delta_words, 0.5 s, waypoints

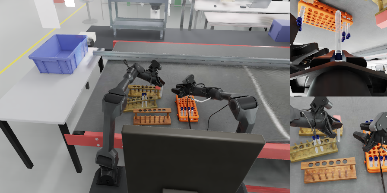R 190 719 977, -76 29 59, -61 0 -79, 31. L 104 689 996, 72 60 34, -45 3 89, 14. Camera 927, 0 63 78, 100 0 0

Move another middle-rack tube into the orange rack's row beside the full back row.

R right 3 down 8 away 5 tipnear 1 cw 1 tipright 1 open 1 L right 29 up 9 away 14 tipaway 3 ccw 2 tipright 1 close 6
